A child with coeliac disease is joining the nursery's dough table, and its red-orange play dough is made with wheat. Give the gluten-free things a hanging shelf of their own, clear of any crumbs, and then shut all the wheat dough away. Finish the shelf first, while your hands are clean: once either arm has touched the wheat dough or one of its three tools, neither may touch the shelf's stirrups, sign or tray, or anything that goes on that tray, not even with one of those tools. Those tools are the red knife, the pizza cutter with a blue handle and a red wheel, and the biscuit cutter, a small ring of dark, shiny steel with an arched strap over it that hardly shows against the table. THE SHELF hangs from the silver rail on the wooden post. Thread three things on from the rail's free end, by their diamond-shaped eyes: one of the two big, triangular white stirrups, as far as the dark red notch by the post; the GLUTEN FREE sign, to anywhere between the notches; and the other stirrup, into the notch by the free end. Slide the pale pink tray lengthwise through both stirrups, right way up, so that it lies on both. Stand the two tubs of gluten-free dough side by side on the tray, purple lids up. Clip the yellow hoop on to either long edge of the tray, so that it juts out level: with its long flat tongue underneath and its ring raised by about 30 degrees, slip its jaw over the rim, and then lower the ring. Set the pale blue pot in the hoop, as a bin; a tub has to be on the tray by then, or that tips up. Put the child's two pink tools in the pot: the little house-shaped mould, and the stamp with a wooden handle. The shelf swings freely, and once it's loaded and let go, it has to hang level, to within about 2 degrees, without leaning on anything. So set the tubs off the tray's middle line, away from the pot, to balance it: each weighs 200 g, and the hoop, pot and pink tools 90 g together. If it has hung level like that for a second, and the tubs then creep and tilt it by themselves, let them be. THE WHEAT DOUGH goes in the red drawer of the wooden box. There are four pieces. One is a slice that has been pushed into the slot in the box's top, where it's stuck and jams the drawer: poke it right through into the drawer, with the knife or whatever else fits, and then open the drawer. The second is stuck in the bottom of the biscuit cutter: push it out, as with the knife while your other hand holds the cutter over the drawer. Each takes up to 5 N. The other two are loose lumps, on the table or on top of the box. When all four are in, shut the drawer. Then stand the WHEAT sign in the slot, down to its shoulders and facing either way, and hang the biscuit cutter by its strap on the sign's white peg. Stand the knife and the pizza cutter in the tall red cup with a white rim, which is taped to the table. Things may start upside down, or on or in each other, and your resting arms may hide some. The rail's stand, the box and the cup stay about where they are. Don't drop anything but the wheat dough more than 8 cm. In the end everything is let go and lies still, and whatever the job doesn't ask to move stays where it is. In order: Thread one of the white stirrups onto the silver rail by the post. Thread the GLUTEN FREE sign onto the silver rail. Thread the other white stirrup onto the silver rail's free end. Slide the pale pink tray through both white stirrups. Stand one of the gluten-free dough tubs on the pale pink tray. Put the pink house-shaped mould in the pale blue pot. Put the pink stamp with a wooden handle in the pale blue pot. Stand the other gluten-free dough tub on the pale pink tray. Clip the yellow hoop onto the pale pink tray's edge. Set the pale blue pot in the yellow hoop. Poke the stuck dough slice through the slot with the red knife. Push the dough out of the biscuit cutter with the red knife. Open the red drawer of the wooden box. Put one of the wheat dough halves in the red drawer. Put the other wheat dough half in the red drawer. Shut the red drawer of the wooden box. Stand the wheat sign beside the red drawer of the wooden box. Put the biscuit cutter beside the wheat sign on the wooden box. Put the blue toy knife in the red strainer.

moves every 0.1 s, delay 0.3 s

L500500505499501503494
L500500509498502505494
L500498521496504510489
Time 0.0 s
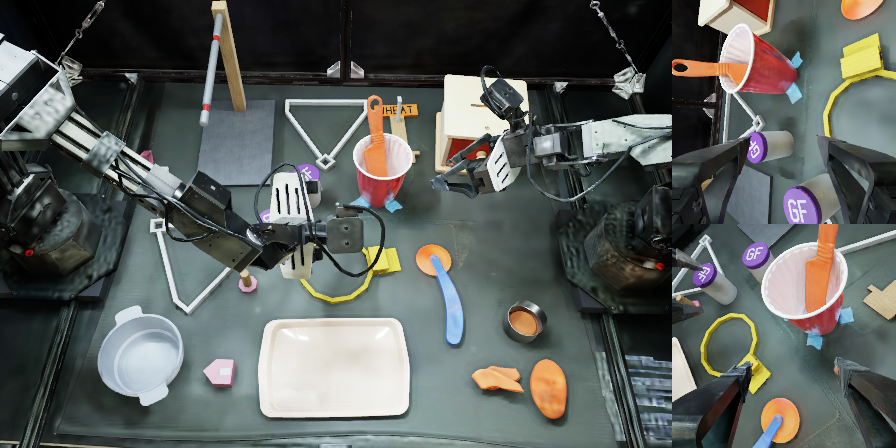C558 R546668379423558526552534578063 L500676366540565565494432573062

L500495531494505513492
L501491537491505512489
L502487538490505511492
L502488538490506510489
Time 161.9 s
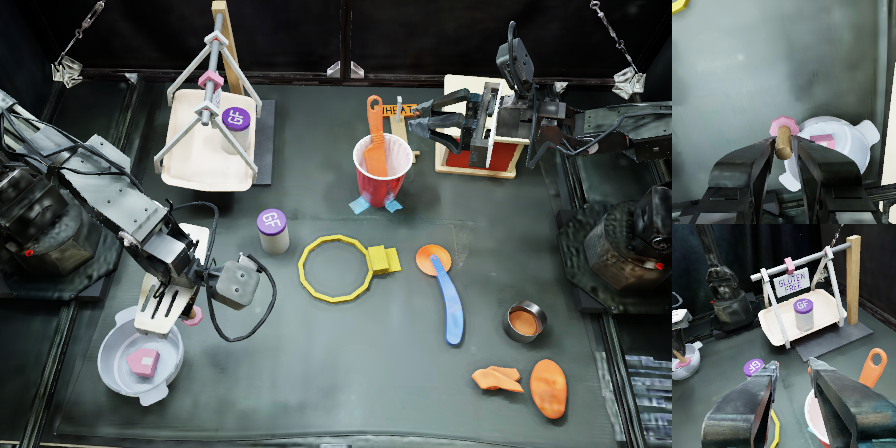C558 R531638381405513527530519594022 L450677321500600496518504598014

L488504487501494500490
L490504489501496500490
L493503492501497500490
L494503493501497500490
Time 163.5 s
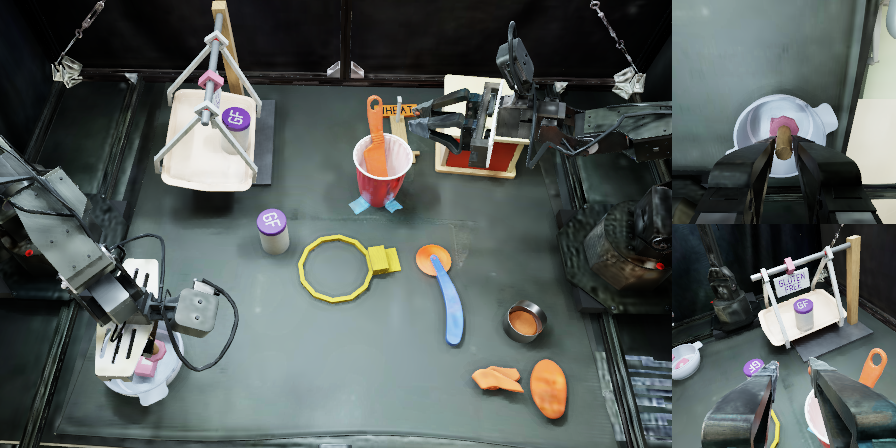C558 R531638381405513527530519594022 L442679311502600497503503600014

hold
hold
hold
hold
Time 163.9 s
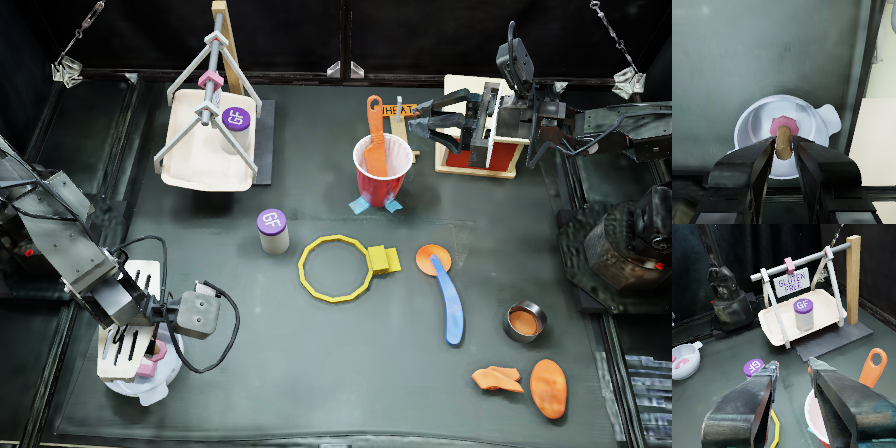C558 R531638381405513527530519594022 L442679312501600498503502600014

hold
L500504500
L500508500
L500516500
L500520500
L500519500
L500516500
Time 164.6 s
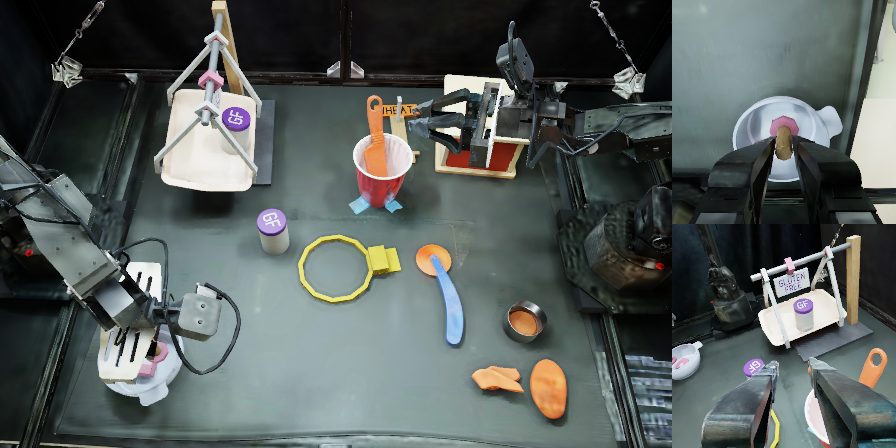C558 R531638381405513527530519594022 L442682312501600498503502600014

L500514500
L499512501
L499510501
L499509501
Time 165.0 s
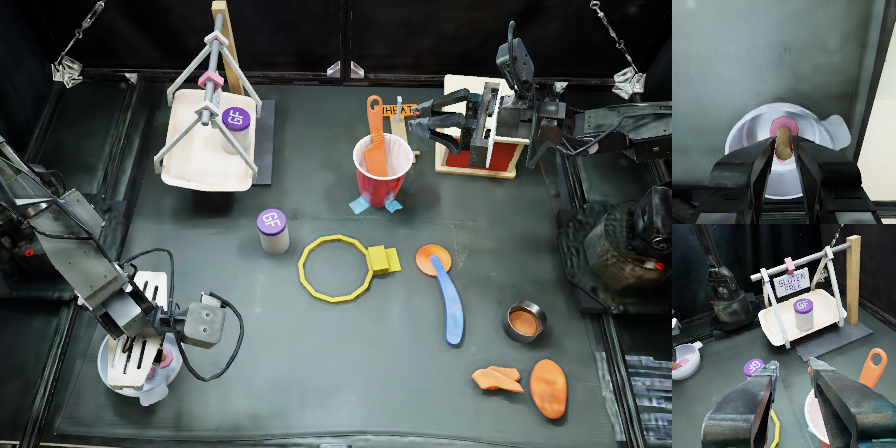C558 R531638381405513527530519594022 L442688311501600498503502600014

L500509500
L500509500
L500506501
L499504501
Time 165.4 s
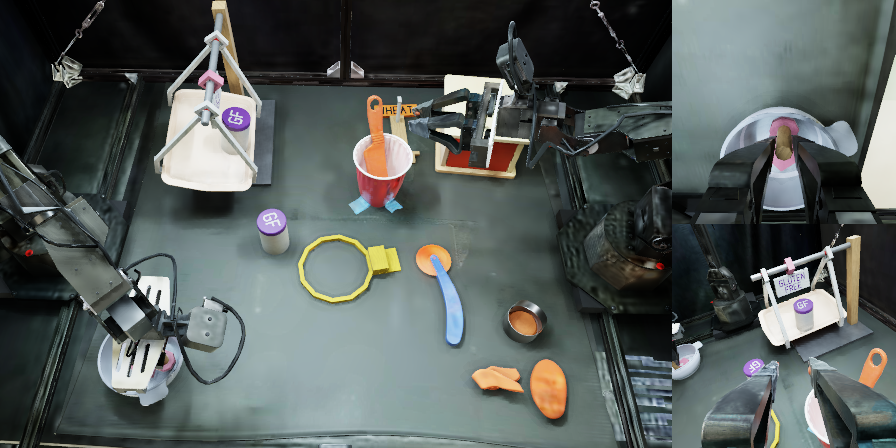C558 R531638381405513527530519594022 L442692311501600498503502600014

L499502501
hold
hold
hold
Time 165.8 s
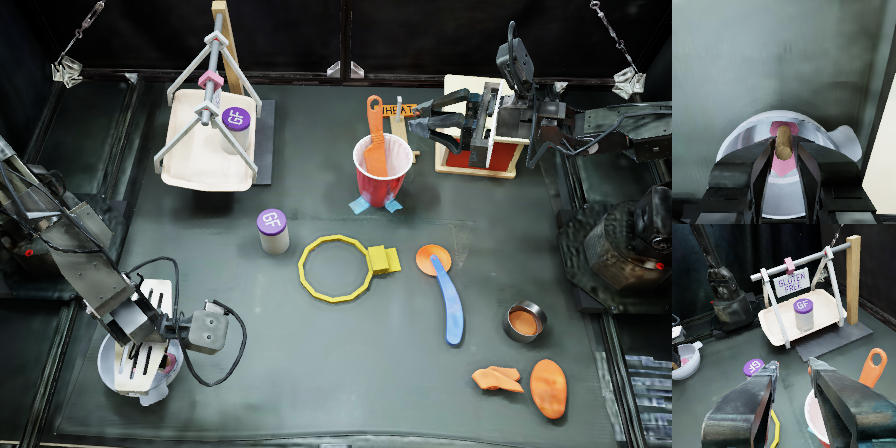C558 R531638381405513527530519594022 L442693311501600498503502600014

hold
hold
L499500500500500500514
L500500500500500500511
L500500500500500500508
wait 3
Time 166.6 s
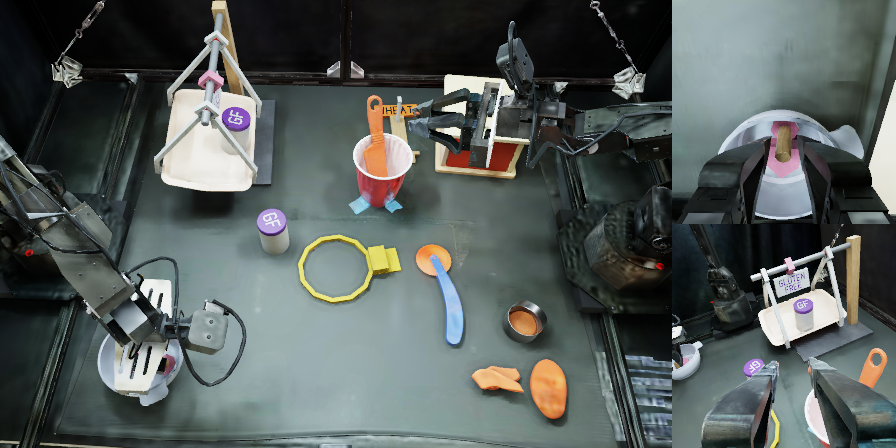C558 R531638381405513527530519594022 L442693312501600498503502600023

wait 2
L500497500
L500493500
L500484500
L502476499
L503470497
L504469496499499498500
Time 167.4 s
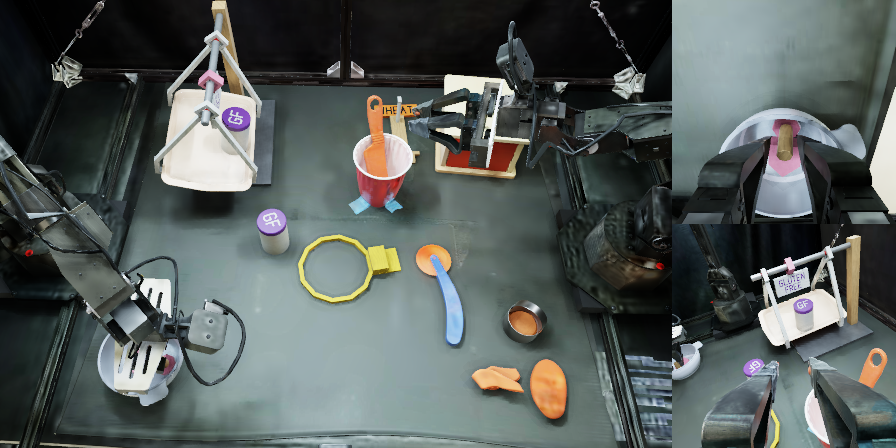C558 R531638381405513527530519594022 L441692312500600500503500600023

L504474497503496495511
L505479497506494493511
L507486500508493490514
L511490503510490487509
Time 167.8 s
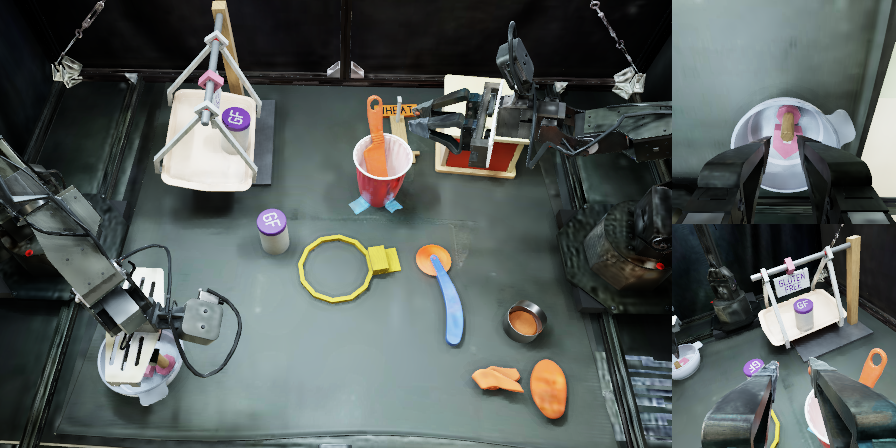C558 R531638381405513527530519594022 L441684313501600503498497600030

L516494507511488485513
L519496509511489485509
L521498512511489485513
L522499514511488485509
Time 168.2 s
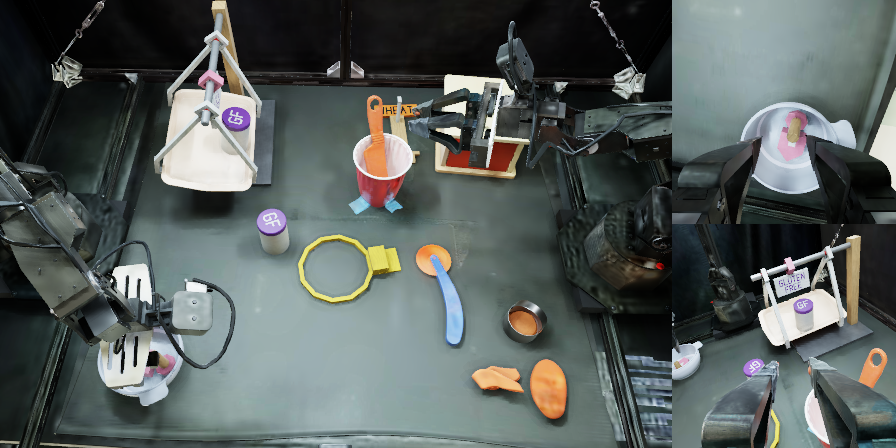C558 R531638381405513527530519594022 L443682315512598515485487598045

L522500516511487485510
L523500517511487485506
L523501519511488485500
L523501521511488485500
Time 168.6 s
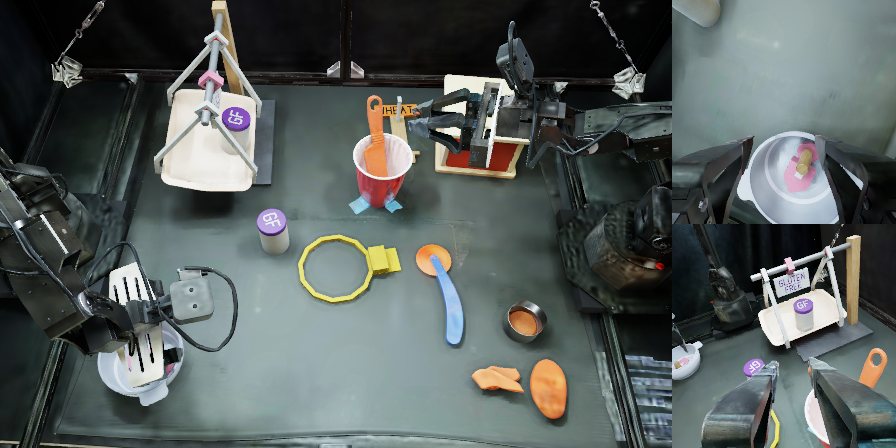C558 R531638381405513527530519594022 L450683320525592532465478591060

L522502523511488485500
L522502526511487485500
L522503529511487484500
L521503531511486484500
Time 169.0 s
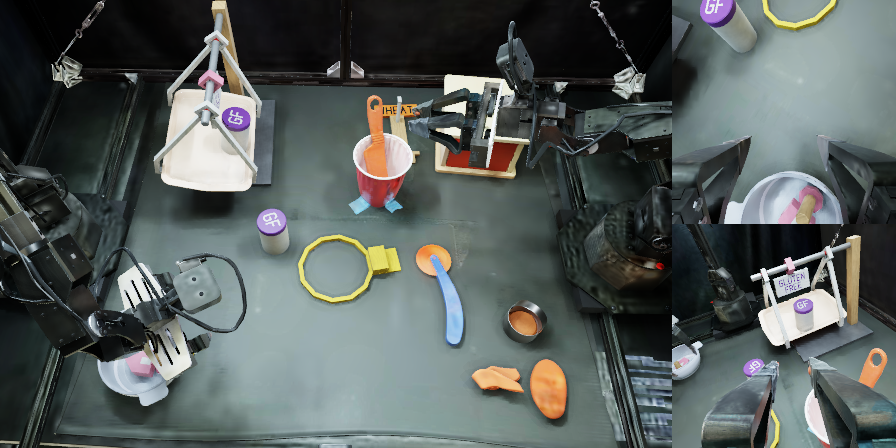C558 R531638381405513527530519594022 L457685326534581547446476581062

L521504532511487484500
L520504533511487484500
L519504535511487484500
L518504535511488484500
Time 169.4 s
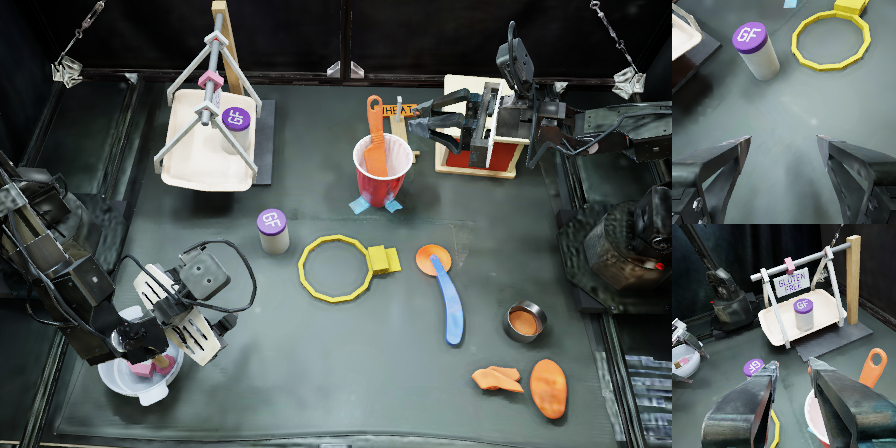C558 R531638381405513527530519594022 L465687336539568562429480567062

L512502525508492490500
L510502522507493492500
L510502521507493491500
L510501522507493490500
